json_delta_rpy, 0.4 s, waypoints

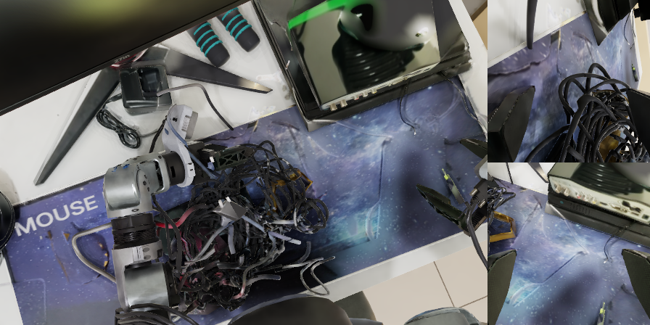R 176 -272 178, 73 35 -59, 42 -91 -3, 82. L 312 -19 39, 6 -87 -48, -37 -47 80, 73. Camera 158 17 843, 16 -5 -99, -32 -95 0

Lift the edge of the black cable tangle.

{"left": {"position": {"x": -7.1, "y": -8.7, "z": -2.2}, "rotation": {"roll": -1.3, "pitch": 1.6, "yaw": -0.5}, "grip": 0.90}}
